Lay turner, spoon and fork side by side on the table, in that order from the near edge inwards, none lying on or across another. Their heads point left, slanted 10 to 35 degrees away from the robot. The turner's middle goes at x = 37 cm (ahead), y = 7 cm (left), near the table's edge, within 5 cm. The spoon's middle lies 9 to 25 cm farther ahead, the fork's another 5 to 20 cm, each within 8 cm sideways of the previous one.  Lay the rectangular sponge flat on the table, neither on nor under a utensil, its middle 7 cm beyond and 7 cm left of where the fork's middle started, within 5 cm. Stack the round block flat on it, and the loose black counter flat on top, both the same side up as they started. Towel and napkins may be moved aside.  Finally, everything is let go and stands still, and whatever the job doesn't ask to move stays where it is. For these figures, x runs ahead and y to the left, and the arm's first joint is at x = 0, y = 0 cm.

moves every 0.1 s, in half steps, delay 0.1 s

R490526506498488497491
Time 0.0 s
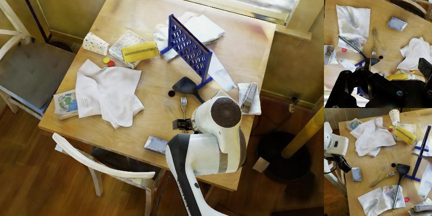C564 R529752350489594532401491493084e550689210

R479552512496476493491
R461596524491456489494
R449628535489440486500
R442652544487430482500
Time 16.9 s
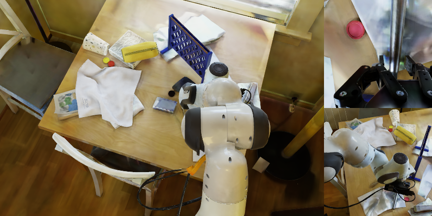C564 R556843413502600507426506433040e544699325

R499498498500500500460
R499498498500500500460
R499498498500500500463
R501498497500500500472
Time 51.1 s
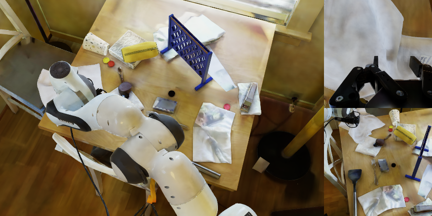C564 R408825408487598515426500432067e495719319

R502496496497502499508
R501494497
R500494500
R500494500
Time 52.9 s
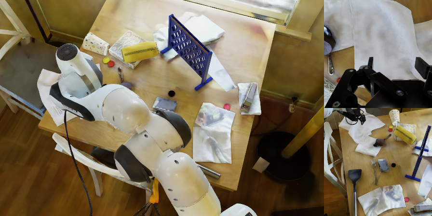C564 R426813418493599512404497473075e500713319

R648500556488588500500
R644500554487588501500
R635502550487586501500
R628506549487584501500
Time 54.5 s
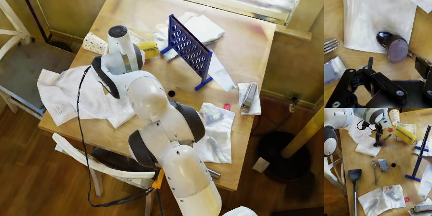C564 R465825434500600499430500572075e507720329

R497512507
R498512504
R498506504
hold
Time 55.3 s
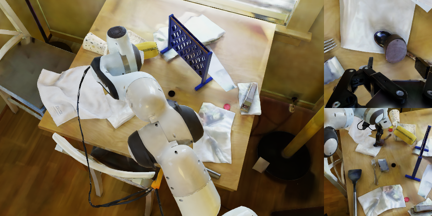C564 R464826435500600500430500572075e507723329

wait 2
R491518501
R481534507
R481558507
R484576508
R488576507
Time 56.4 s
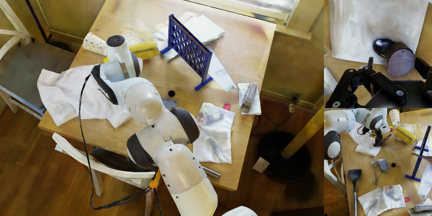C564 R463840435502600499430502572075e505732331

R491508512
R493504511
R493502511
R495502510
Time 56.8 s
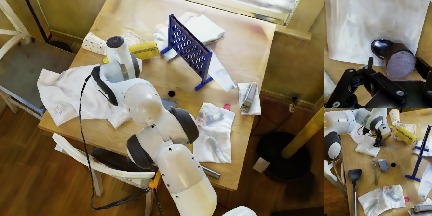C564 R462841435502600499430502572075e505733332

R495504510
R495504508
R496504505
R497504502
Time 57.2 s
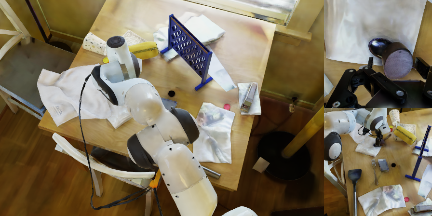C564 R462841436500600500431500572075e505733332

hold
hold
hold
R502498499499498498460
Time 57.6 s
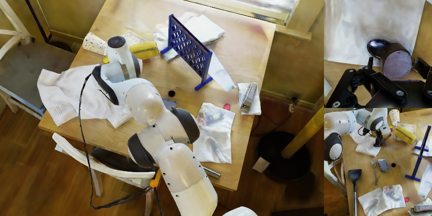C564 R461842436500600500431500572075e505734332

R502498499499498498460
R502500499499498498460
R503500498499498498460
R505500497499498498460
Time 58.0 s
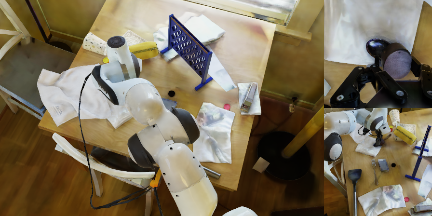C564 R461841437500600500431499572054e505734332

R505502497499498498460
R505502497499498498460
R505502497499498498460
R505502497
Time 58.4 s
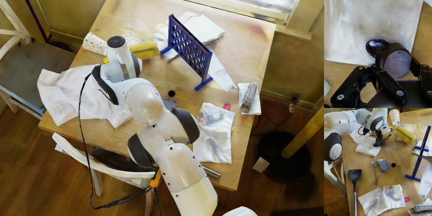C564 R461841437500600500431499572053e505734332

R505502497
R505502497
R502502496
R502500496
R502500496
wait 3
R501468497
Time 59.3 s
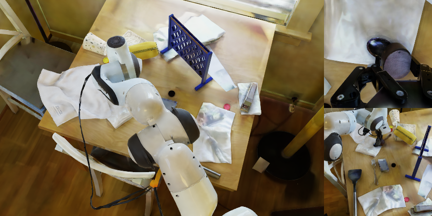C564 R462841436500600500430500571053e505733332

R501436497
R510410494
R518388491
R545398478
R571416462
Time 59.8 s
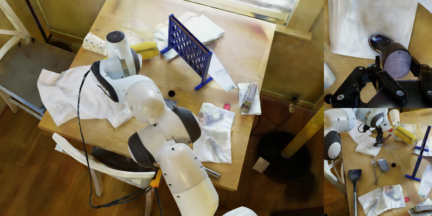C564 R462833437500600500430500571053e506729331

R613446439500498500490
R643466424
R662478412
R670480403504498502490
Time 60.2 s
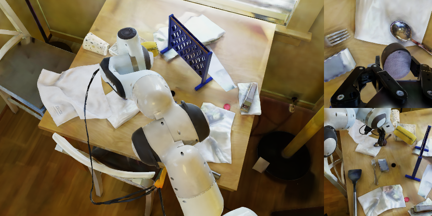C564 R477827432501600498429502570053e511715328

R653476406
R636472412505498504490
R602476429507498503490
R578484447507498503490
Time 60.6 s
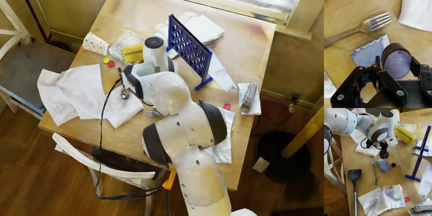C564 R500828421501600496428504569053e519702322

R547504465508500502490
R525524483508500502490
R511532496508500502490
R503534505508500502490
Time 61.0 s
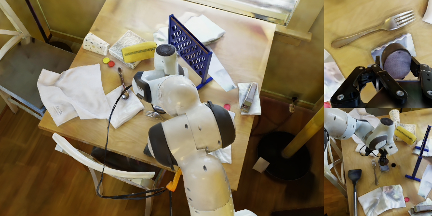C564 R508830414501600496427504569053e522697320

R498530513509502504490
R497526518509502504490
R496518521509504504490
R496512521509504504490
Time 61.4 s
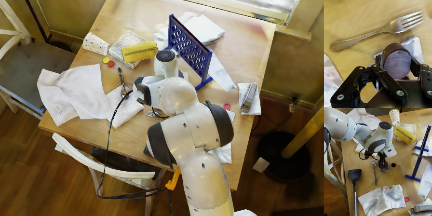C564 R509836412502600496427505568053e521699321

R495504522510504505490
R495498522510504505490
R495496522509504507490
R496496521508504505490
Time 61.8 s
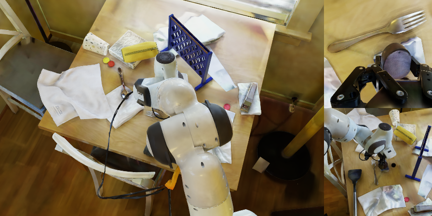C564 R509837412502600496427504568053e521700322

R495494519508504505490
R495494519508504505490
R494496517508504505490
R496498512505502504490
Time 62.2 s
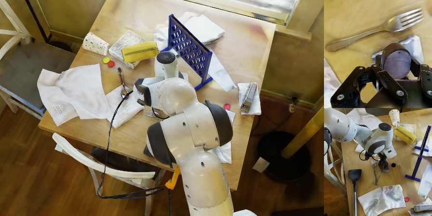C564 R509837414501600498427502569053e521700322

R499498505
hold
hold
hold
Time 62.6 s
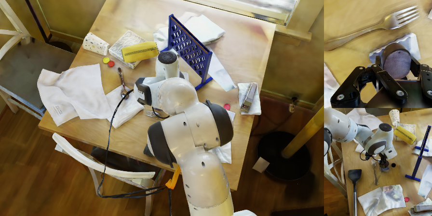C564 R509837415500600500428500569053e522700322

hold
R499500498500500500514
R499500498500500500513
R499500498500500500513
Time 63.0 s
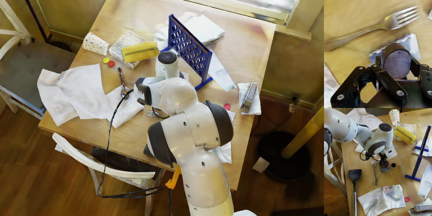C564 R508837415500600500428500569058e522700322

R500500500500500500507
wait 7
R500472500
R500446500
R503430505500490500500
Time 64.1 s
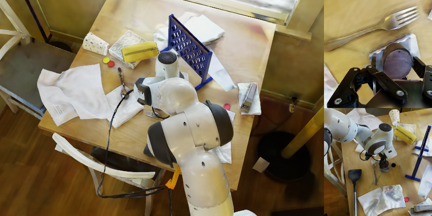C564 R508836415500600500428500569066e522699322

R507422508499480498500
R521442523496468498500
R535466542495460496500
R544488562494456494500
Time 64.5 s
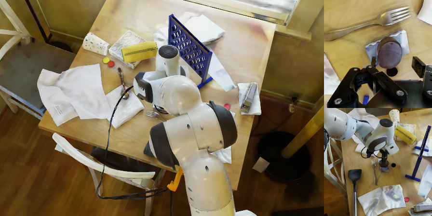C564 R509827419498600502420497559066e524697320

R545504575494454494500
R538514571494460494500
R529520564494466494500
R517518544496478493500
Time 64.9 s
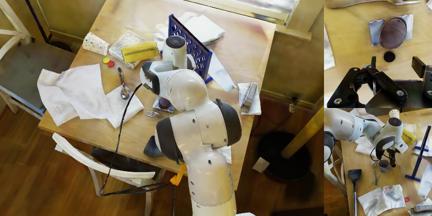C564 R515827428497600502409497542066e527700324

R507512526496486493500
R503506512494492494500
R501500506494496494500
R505498504494498494500
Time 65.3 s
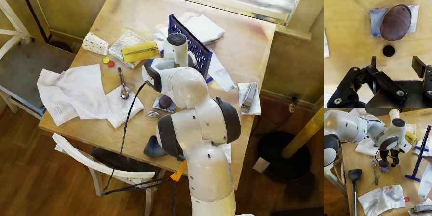C564 R515829431498600502408497538066e528704327

R507498503494498494500
R507500503497498495500
R504502502
hold
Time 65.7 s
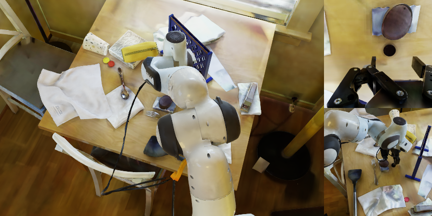C564 R516828431500600500407500536066e527704327

hold
hold
hold
hold
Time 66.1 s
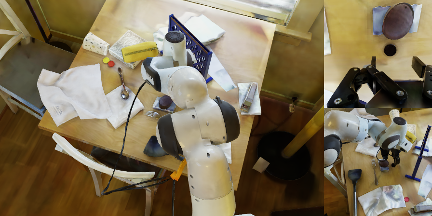C564 R516829432500600500407500536066e527705328

hold
hold
hold
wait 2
R500522500500500500484
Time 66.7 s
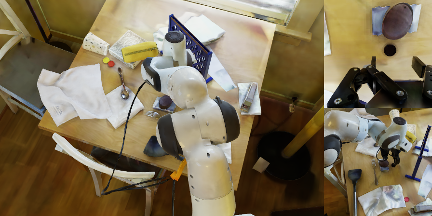C564 R515829432500600500407500537066e527705328

R500546500500500500484
R500568500500500500488
R500582504
R499576510
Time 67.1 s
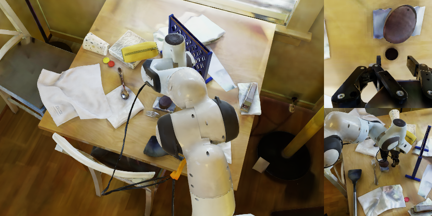C564 R516833430501600498407501537050e527707329

R499564514
R497546518
R497532518
R496520516507502503500
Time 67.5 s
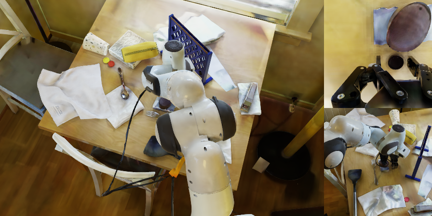C564 R516843430501600497407502536050e527712332

R498512515507502503500
R497508514
R496506512
R496506512
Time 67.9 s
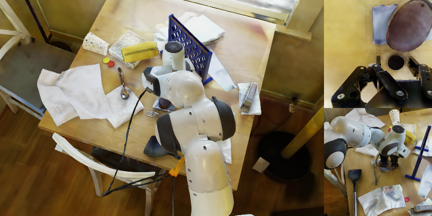C564 R516843430501600498407502537050e527713332

R496506509
R498506504
R497504502
hold
